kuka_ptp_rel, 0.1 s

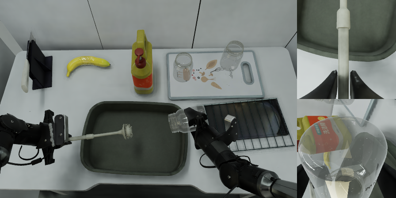R joints 50 84 -25 39 -30 60, 288 -87 151, 79 41 -46, -38 -27 -89, 77. L joints 22 75 -42 -28 60 118, 228 297 136, 20 -34 -92, -97 -16 -16, 15. Camera -5 0 869, 46 6 -89, 3 -100 -5

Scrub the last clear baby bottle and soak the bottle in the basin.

R: PTP_REL {A1 1.45, A2 0.97, A3 -1.15, A4 1.34, A5 0.40, A6 1.75}
R: GRIP(54.7)
L: PTP_REL {A1 -1.13, A2 -0.11, A3 0.17, A4 -0.02, A5 -0.52, A6 -0.99}
L: GRIP(0.0)
